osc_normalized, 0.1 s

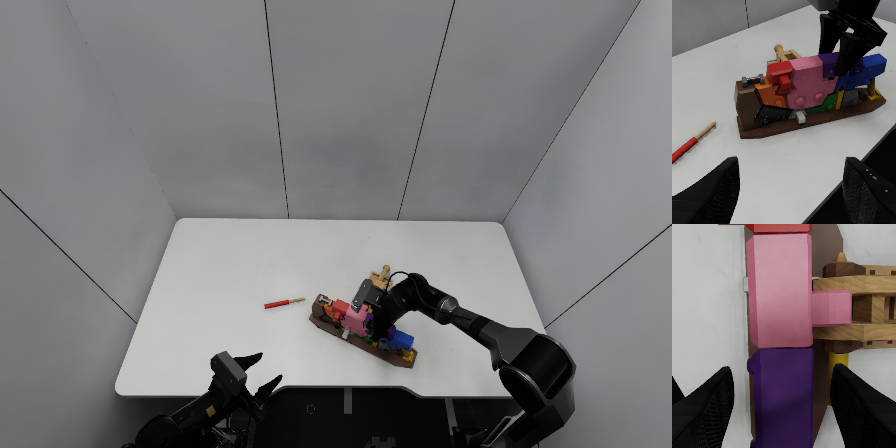R 272 -61 122, 12 24 -96, 90 -44 0, 52. L 124 185 217, 65 -62 -44, -69 -73 0, 56. Camera -101 59 970, 63 -2 -77, 0 -100 2

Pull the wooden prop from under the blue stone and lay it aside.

[0.003, -0.019, 0.114, -0.002, -0.010, -0.001, -0.06, 0.000, 0.000, 0.000, 0.000, 0.000, 0.000, -0.13]
